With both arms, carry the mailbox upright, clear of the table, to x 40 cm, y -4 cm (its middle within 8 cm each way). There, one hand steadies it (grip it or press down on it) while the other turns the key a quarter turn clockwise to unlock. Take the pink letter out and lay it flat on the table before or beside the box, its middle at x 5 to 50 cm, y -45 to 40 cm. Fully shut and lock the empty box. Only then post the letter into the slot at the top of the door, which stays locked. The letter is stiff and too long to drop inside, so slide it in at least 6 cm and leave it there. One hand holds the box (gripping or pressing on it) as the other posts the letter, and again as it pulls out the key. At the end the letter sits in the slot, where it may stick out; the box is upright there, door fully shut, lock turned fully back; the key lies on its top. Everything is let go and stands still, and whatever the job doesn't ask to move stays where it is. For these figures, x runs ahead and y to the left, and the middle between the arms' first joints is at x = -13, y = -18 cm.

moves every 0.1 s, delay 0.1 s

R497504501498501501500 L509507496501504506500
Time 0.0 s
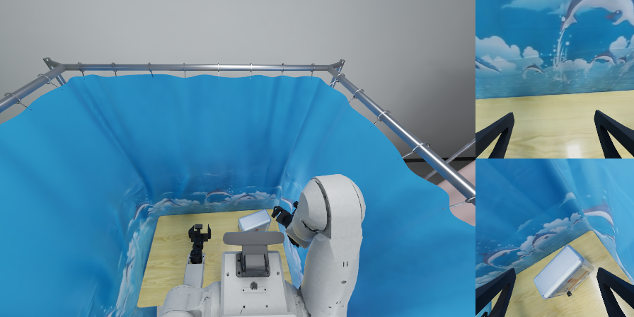C546 R567720369496558581585545472089e560582303 L450788376496536593600504503090e458777216

R495508503496502502500 L518514493503508511500
R491513506493503504500e516502509 L531526487503513518489
R490516508491504505500e522504513 L536536482503515524489
R488518508491504507500 L540537481504517525487
R487519507491504506500 L538537481504517525493
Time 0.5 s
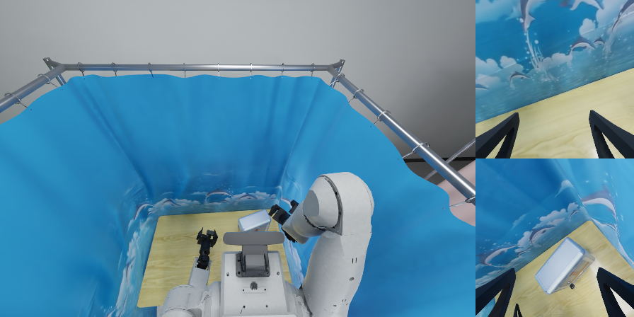C546 R562726371496567574579547461089e565583306 L466798371506529596591537483074e447774213

R488520506491504506500 L537535482504517525489
R488519507491504506500e515509519 L538534483504517525492
R489519507490504506500e517509519 L538534484505517525488
R488519507491504506500 L537531486506517525493
R488519507491504505500 L537531487505517524489
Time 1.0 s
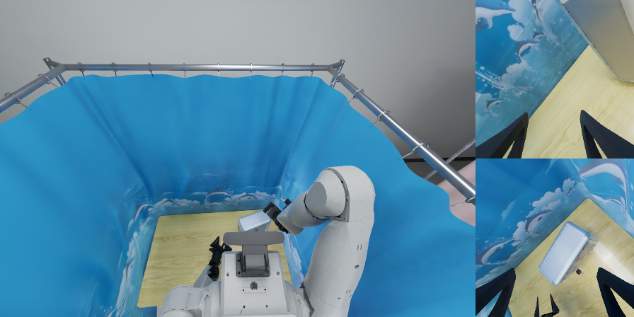C546 R556735374494578562571547448089e571587314 L487815362522528593556575464054e433772215

R488520506490504505500 L537532486505517524493
R489519507491504506500e513513521 L537532488505516524489
R489519508491505506500e515514522 L537532490505516524493
R489520507490505506500 L537528497505514521494
R488520507491504506500 L536525503504511518500
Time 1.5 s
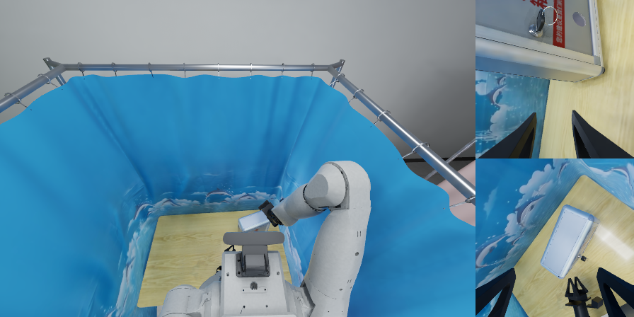C546 R550743378491587548562543435089e575593323 L508831355536533587508592461038e428775226

R488520507491504505500 L536522510503509514500
R488520506490504505500 L540520513503508511500
R490517505492503505500 L535515513503506508500
R493514504494503504500 L527511511502504507500
R497509501497502502500 L514506507501502504500
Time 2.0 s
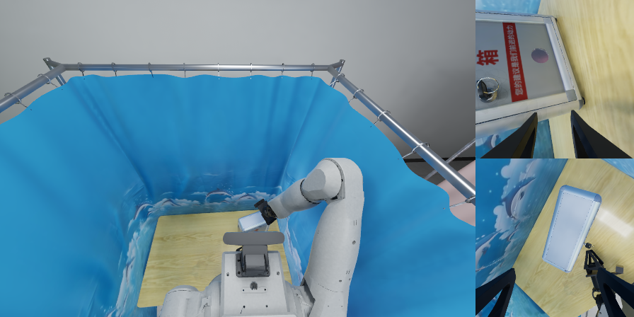C546 R544751380486592536554538425089e578598331 L524841359540537584484593466037e433780237

R499505500 L506502503
R501502500 L502501501
L501502499
L501502499
L501502499
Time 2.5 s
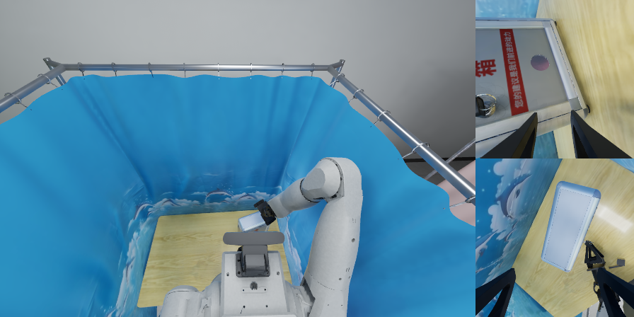C546 R544752380485592535554537425089e579600332 L525841361540537584483593467037e435781240

hold
hold
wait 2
L499500507
L498501515
L493501519
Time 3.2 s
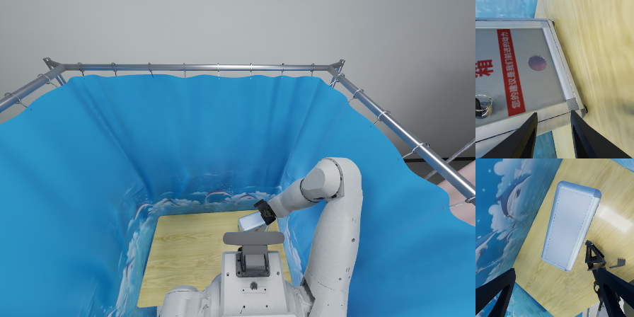C546 R544752380485592535554537425089e579600332 L525843361540538583483592466037e435782241

L487498523
L484497523
L485499521
L482499522
L480499523
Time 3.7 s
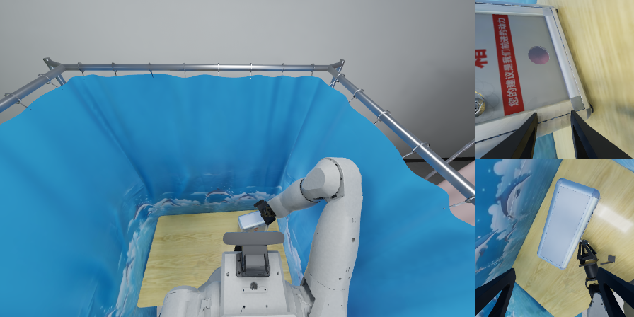C546 R544752380485592535554537425089e579600332 L521842370541538583484593466037e433782245

L478496513
L477494502
L482481492503499499500
L487471486505498498500
L499456486508498496500
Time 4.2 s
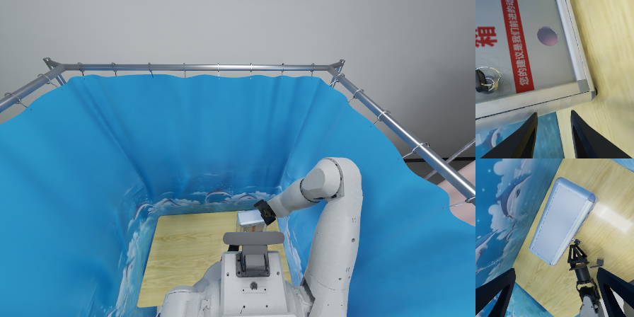C546 R544752380485592535554537425089e579600332 L512834372539534585485594469037e429780244

L507445490510498495500
L510439494512497495500
L510438495513497495500
L510439495512497495500
L510438495512496494500
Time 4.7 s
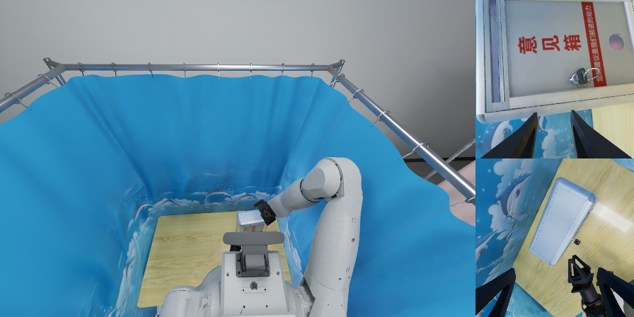C546 R544752380485592535554537425089e579600332 L516805369537513592494599489037e427778237

L510449495510497495500
L510461495507498496500
L505480497504499498500
L501494499
hold
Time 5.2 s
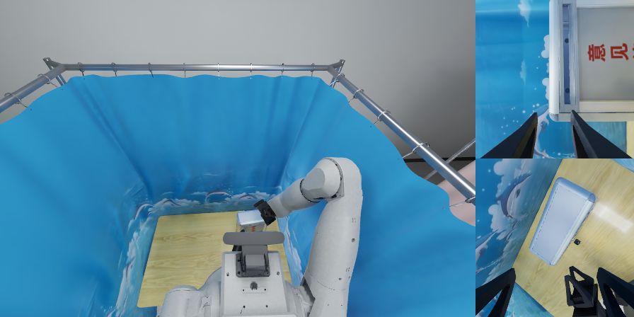C546 R544752380485592535554537425089e579600332 L519788368534500594500600500037e428778235

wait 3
R500501500499501500500e499500500
R503502499498503500500e498501501
R506503500498506499500e497501502
R509505499497509499500e497502503
R512507499495512500500e496503504
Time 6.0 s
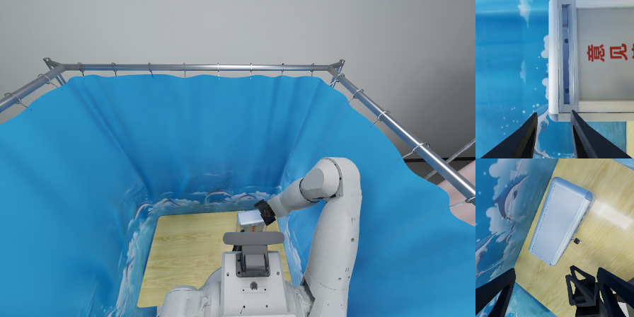C546 R545753380487593533548536420089e578600333 L519789367534500594500600500037e428778235

R515509499494515500500e495504505
R515510499494517500500e494504506
R514511497493518500500e493505506
R515511495492520500500e493505506
R515511495492522501500e493505506
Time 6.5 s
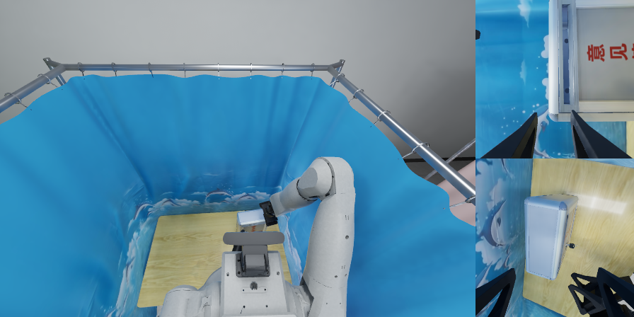C546 R553758379496597524519524405089e575602335 L519789367534500594500600500037e428778235

R514511495492523502500e492506507
R512511495492524503500e491507507
R508511495492525503500e491507507
R506510495492526504500e491507508
R504510497493526505500e491507508
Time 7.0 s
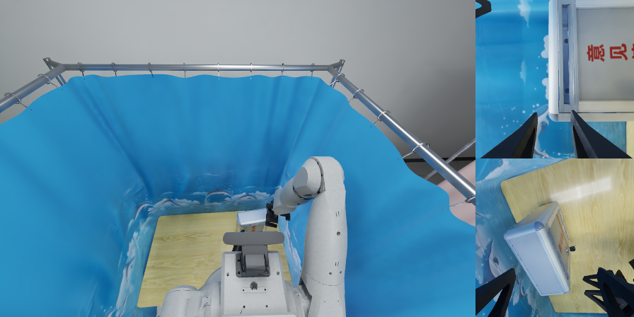C546 R558763376497599510472509404089e572605339 L519789367534500594500600500037e428778235

R503509499494526505500e491507507
R500508501494525506500e491508508
R498507503494525507500e490508507
R497506507496525507500e491508507
R495506509497524507500e491508507
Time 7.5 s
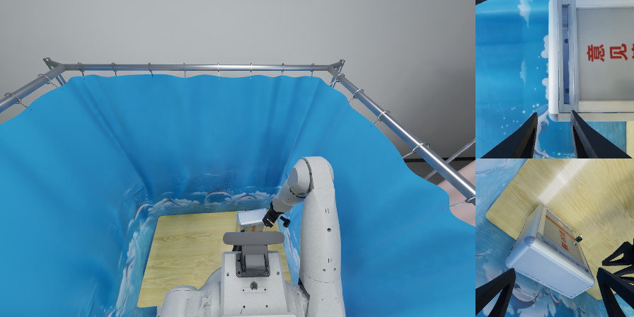C546 R558767377488599503431494428089e568609342 L519789367534500594500600500037e428778235

R494505511498523508500e491508507
R495504513498521508500e491508506
R495503515499520507500e492507505
R495502517500519507500e492506505
R496501516501517507500e493506504
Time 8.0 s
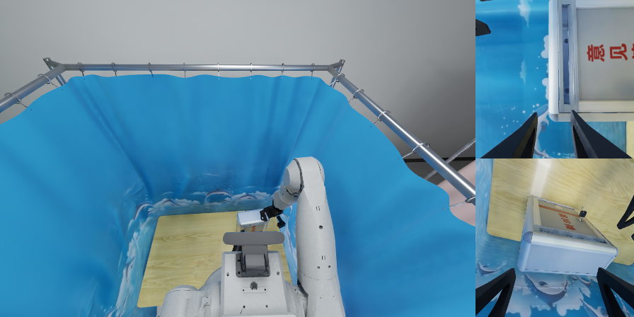C546 R555768384475597508410480460089e564612345 L519789367534500594500600500037e428778235

R497500515501515506500e494505504
R497500514501513506500e494504503
R498500514502511505500e495504503
R499500511501508503500e496503502
R498499508501506503500e497502501
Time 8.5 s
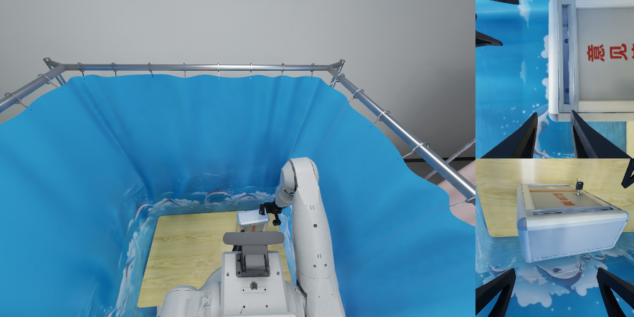C546 R554768391469594516406472481089e562615346 L519789367534500594500600500037e428778235

R499499506501504502500e498501501
R500500502e499501500
hold
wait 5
R504511502 L508499505500499500500
R507522505 L515498511500498500500
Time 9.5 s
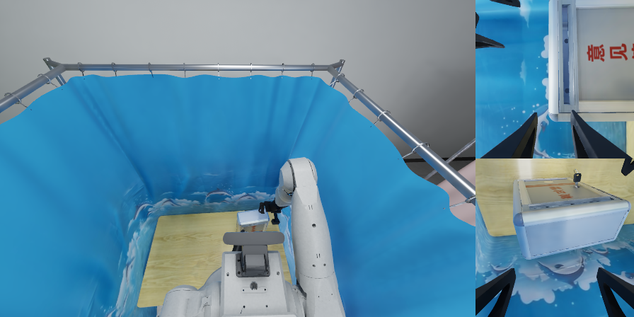C546 R554769393468593518406471484089e563617348 L519789367533500594499600500037e430779236

R507530503e536523518 L517497516500497499500
R505532500e546524517 L512494521501496499500
R504532500e544526516 L506496518500496500500
R503531502 L504498513
R501521497 L501497507
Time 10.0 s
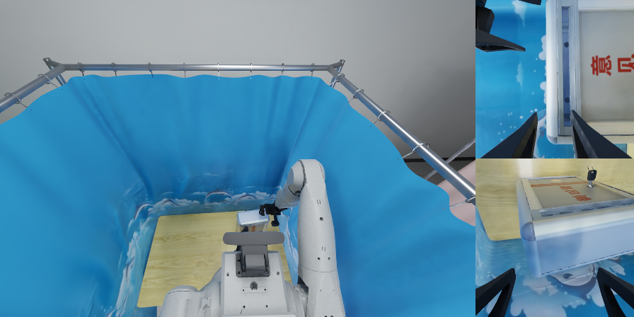C546 R557783395469593519405471485089e574626355 L525789374529501596500600500037e437782240

R498508497e507507503 L500499503
Re507500499
R500497502
R501498501
hold
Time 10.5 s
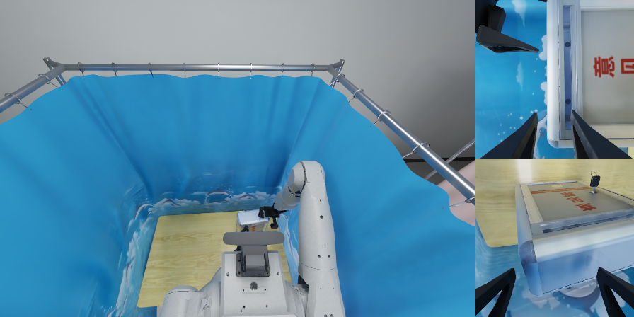C546 R555786394468593518406471484089e576630357 L525788375529501596500600499037e438782241

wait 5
R500501500 L501499505500498500500
R499502500 L502497509500496500500
R499504500e513504501 L503497511501497499500
R499504500e516505501 L503497511
R499503500 L502500512
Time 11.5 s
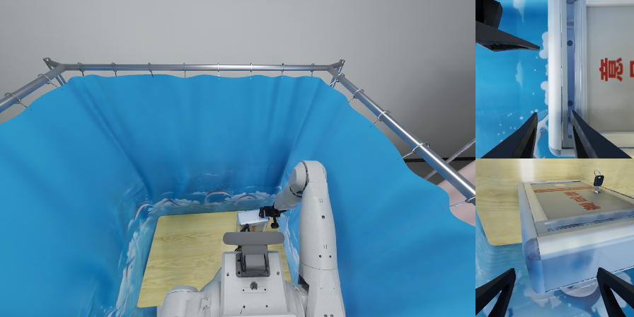C546 R556786394469593518406471484089e578630357 L526788378525500597500600500037e442784243

R499505499 L502500513
R498504499 L503500512
R497502499 L503500510
R494501499e505502500 L501501506499500500464
R491501499e505502500 L499502502499500500464
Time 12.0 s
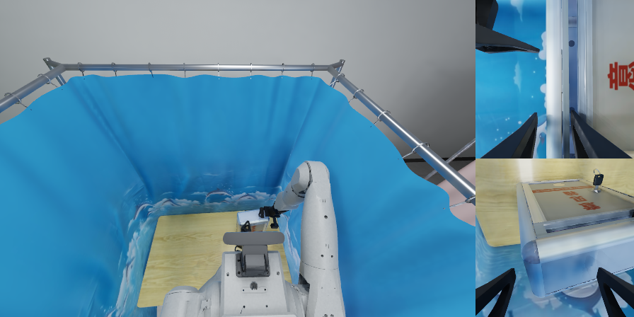C546 R555787394469593518405472485089e581631357 L527789383525501597499600499024e444785246

R488500498 L501499501501500500477
R489501497 L502499501501500500477
R493501497 L502499501501500500477
R494501498
R494501498
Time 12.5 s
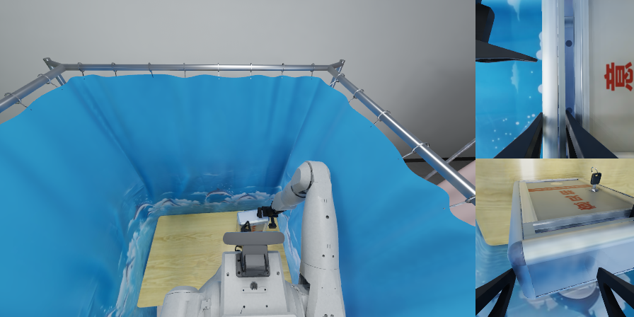C546 R553787394470594519405473485089e581631357 L527789383525501597500600499024e444785247

R495501497
R495500498
R494500498
R494500498
R495500498
R495500498
R496500498
R496500498
R496500498
R497500498
R497501498
R497500498
R497500498
R497500498
R497500498
R498500498
R498500498
R497501498
R492500498 L503491500502500500490
R487500497 L506482500504500501490
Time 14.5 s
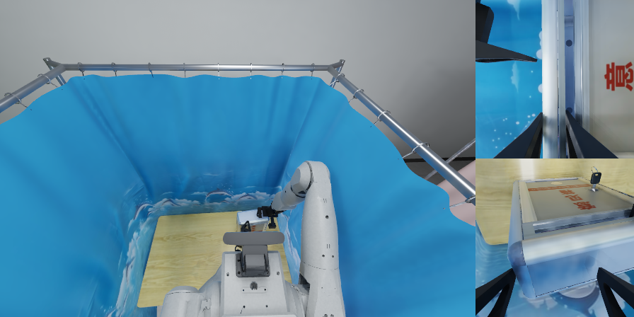C546 R553787395470593520405473485089e580631357 L527789384524501597499600500024e444785247

R488494496 L505472500506500501490
R490488495 L506462499507502499490
R486480495498501502500 L501458499506504498490
R480475496499502502500 L495454500506505497490
R463477497500504503500 L478457503507507497490
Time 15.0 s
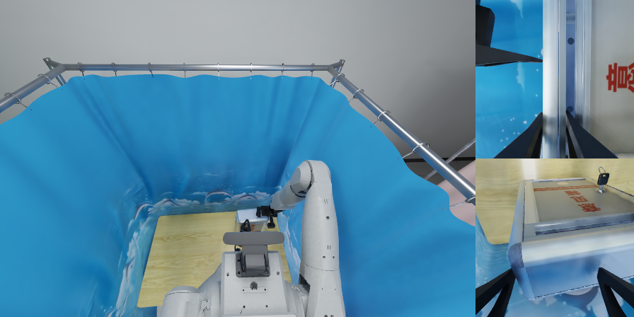C546 R550782394473594520404475488090e578628355 L524782384524502597495600499024e438783248

R451481498500506503500e489489494 L465462504507510496490
R441487496499507503500e484495498 L457468503506511497490
R460493494499503503500 L475474499506508497490
R461496494499503503500 L476476498506509497490
R453499495498508502500 L470481498505513495490
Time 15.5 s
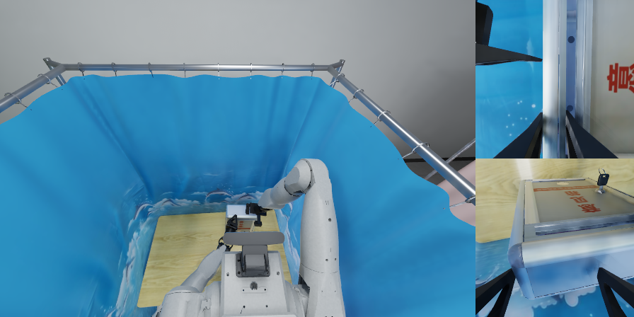C546 R532777394475594524403474501090e572624354 L505777387535501594495600500024e420777249

R458499498500504502500 L475480498506510496490
R453500500501503504500 L470480499507509497490
R455506501500507502500e484515509 L472488498504511495490
R447513500500507502500 L464494498504513495490
R457517503501504502500 L474500498506509496490
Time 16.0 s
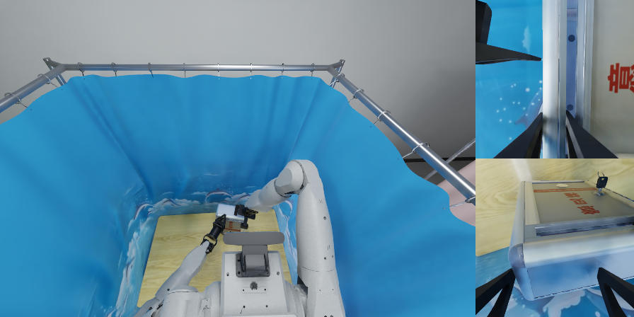C546 R511780391478594526405473514090e565629356 L483780390548502588495600501024e405770249

R473519504501502502500 L489506496505507495490
R489513503 L504509494502505494490
R495505504 L508509494499504495490
R502499505 L506505496499502495490
R507497506 L504509497497502497490
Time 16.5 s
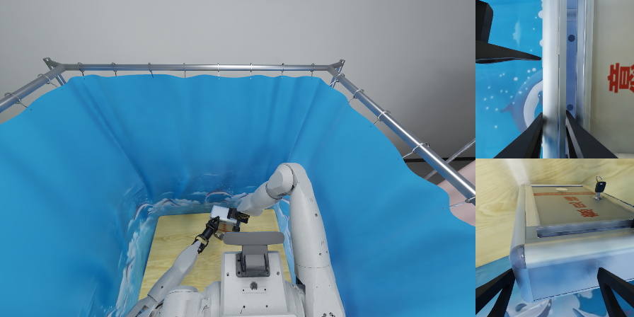C546 R505787390477594526405472516090e560637360 L478788390552500585497600502024e400766249

R507497505 L505507495497502497490
R506497506 L506504495498502498490
R506498507 L505503495
R506498507 L505502495
R506498507 L505503495
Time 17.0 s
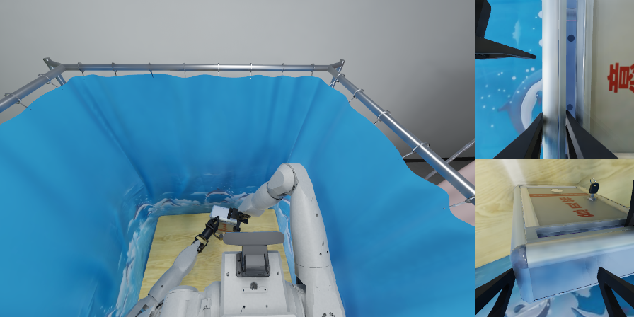C546 R505787389474593526406470516090e561637360 L478788390553500585498600501024e400766249

R506498507 L505503495
R505498506 L504502495
R503498505 L503501497
R502499505 L502499498
R501499504 L502499499
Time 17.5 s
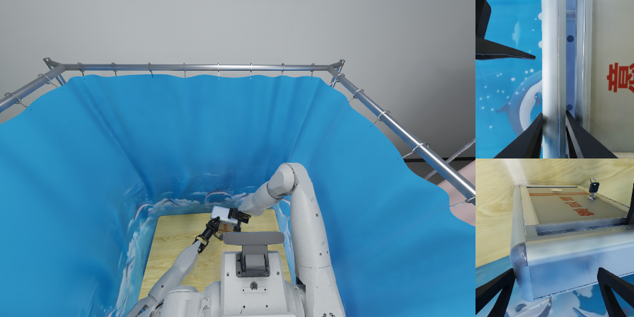C546 R506787389476594525405471516090e561636360 L479789390554500584499600500024e400766249

R501499503
R500499502
R500499502
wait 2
R507500499 L500500499500500500514
R513500496 L499501500500500500513
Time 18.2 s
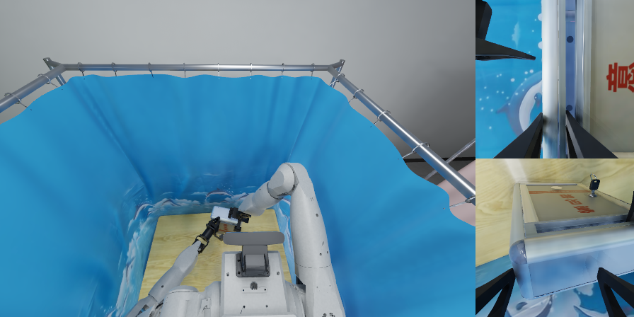C546 R507787390476593527406471515090e561636360 L479789389554501584499600500025e400766249

R511501494498501496500 L499498501500500500512
R508505490494503492500 L489496507500496501500
R503507488493503491500 L486498508500495501500
R500507488493502491500 L485499508500495501500
R504508488494502491500 L485500508500495500500
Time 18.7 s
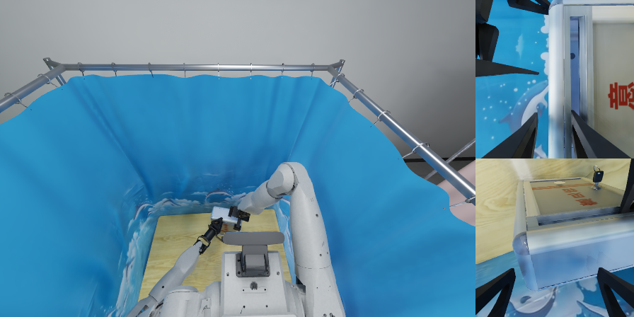C546 R508786391484595525404479519090e560635359 L484788387558500582500600500036e400766249

R504508488495502493500e497506502 L485501508500495500500
R505509487495501495500e504508504 L485501508500496501500
R506510488496501498500 L484501508500496501500
R509513486497500498500 L485500502500497500500
R509513486497500498500 L487499496
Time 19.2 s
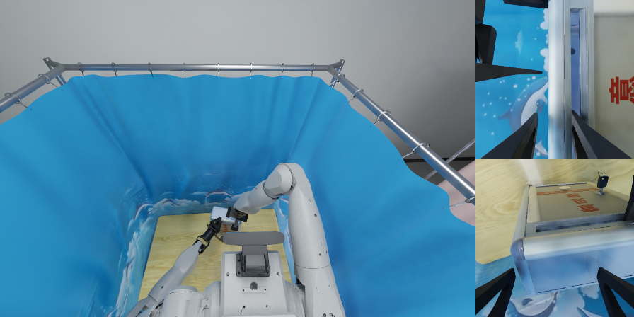C546 R507787390488596523404483521090e558636359 L481788388556500583500600500036e399765248

R508510486497500498500 L484501486
R507508488496500498500 L480501479
R507507489496500497500 L483508483489498484500
R507506490497500497500 L488517491477498467500
R507506490497500498500 L494524494473498460495
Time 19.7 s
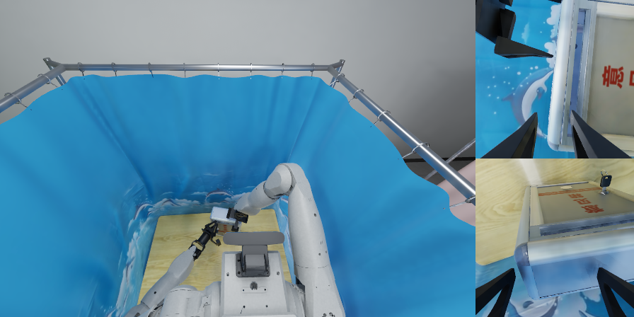C546 R507787389488597523404483521090e558637360 L474789381555499584524596485037e397762241

R507506489497500498500 L496523494474498462495
R505505492498500498500 L495516496483498477500
R503504494 L494515497484498477500
R502503496 L495511499488499482500
R502502496 L494513499485498478500
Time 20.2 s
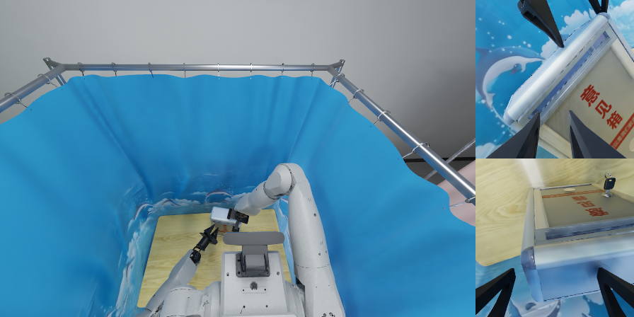C546 R508788388489597522404484521090e558637360 L473796379553498585566563459032e403766236

R502502496 L496512498487499483500
R502502497 L495514497485498478500
R502502497 L496512498487499482500
R502502497 L494514498484498478500
R502502497 L496512498487500482500
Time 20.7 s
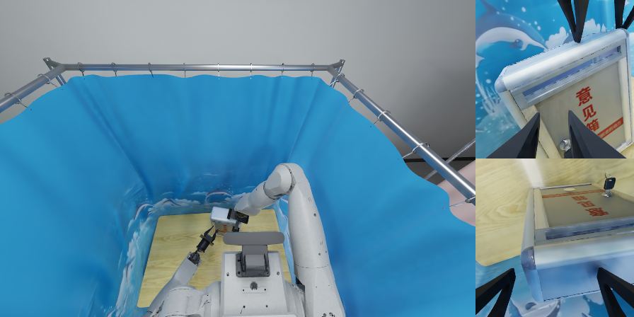C546 R508788388489597522404484521090e558637360 L473800377553499585583521449032e407768234

R502502497 L494515499485499479495
R502502497 L496513499487500482495
R502502497 L494515499484499478500
R502502497 L496512498487500482500
R502502497 L495516498483500477500
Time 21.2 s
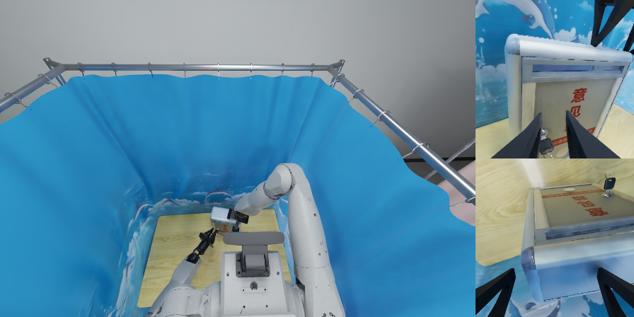C546 R508788388489597522404484521090e558637360 L471805377552499585583478449026e410769233

R502502497 L497514498486501481500
R502502497 L494517499482500474500
R502502497 L495520497476501466500
R502502497 L495517498482500476500
R502502497 L497518496482500475500
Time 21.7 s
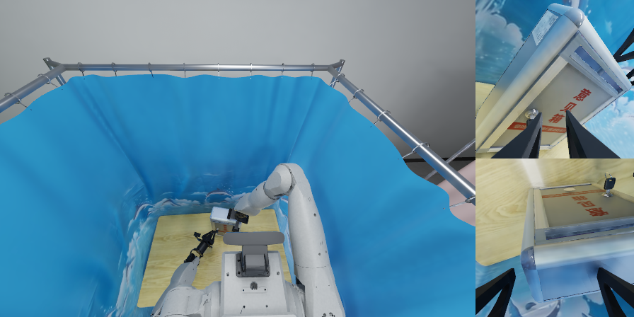C546 R508788388489597522404484521090e558637360 L470812376554501584560429463026e415772232

R502502497 L497520496476501464500
R502502497 L495524497472501458500
R502502497 L497522496477501466500
R502502497 L497515498483501474500
R502502497 L498507499491500487500
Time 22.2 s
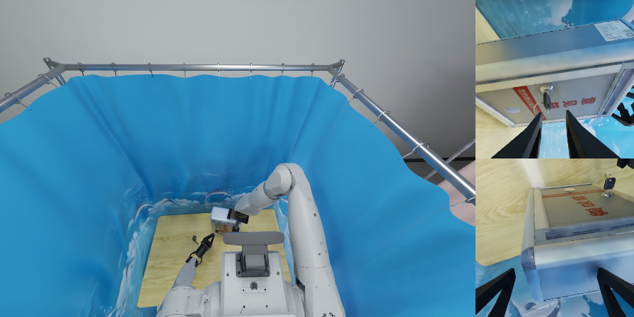C546 R508788388489597522404484521090e558637360 L468820373556499583503400497026e422775231

R502502497 L498503500497500496500
R502502497 L498501500
R502502497 L498501500
R502502497 L498501500
R502502497 L498501500
R502502497
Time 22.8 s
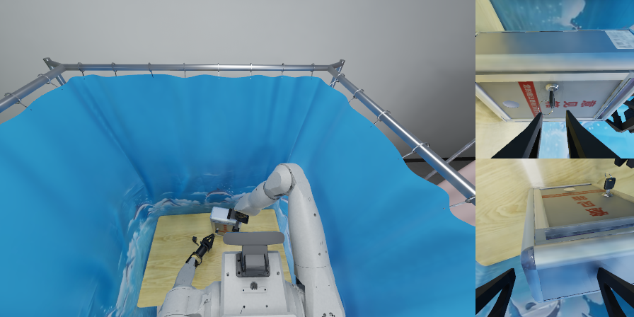C546 R508788388489597522404484521090e558637360 L468821374556500583500400500026e425776231

R502502497
R502502497
R502502497
R502502497
R502502497
R502502497
R502502497 L501502509500497500500
R502502497 L502503517500494500500
R502502497 L508501519501495500500
R502502497 L512499516501497500500
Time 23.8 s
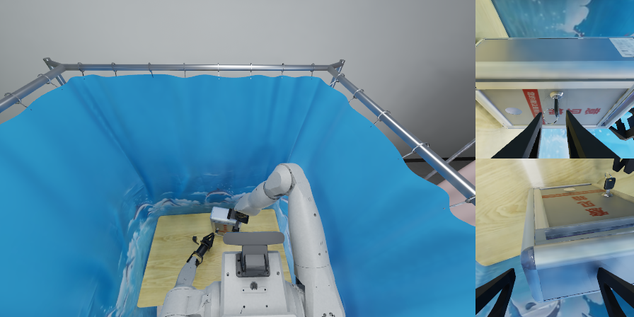C546 R508788388489597522404484521090e558637360 L469823378551500586499400500026e428777232

R502502497 L514498512
R502502497 L517499509
R502502497 L514500504500500500474
R502502497 L506499502500500500474
R502502497 L501499500501500500489
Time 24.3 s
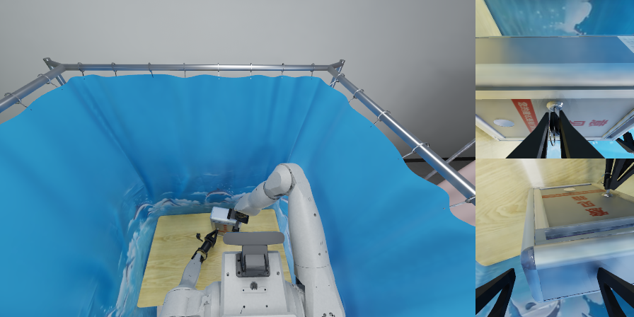C546 R508788388489597522404484521090e558637360 L473822382550500587499400500005e432780235

R502502497
R502502497
R502502497
R502502497 L500500501501501505496
R502502497 L501501502501502509497
